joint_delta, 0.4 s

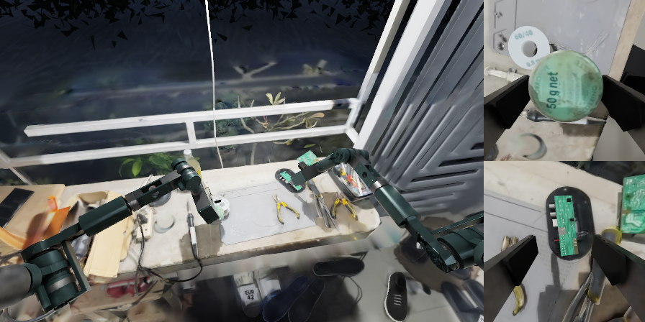R joints -50 79 66 -48 35 58 -25, 742 -240 74, 41 25 -88, 52 -85 0, 64. L joints -121 -90 147 -74 -30 78 13, 568 105 84, 8 -24 -97, -91 -40 2, 73. Torso joints 54. Base. Camera 107 1 820, 71 0 -71, 0 -100 0

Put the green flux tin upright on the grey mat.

R500500500500500500500501 L480404544535549515393493 B500500500
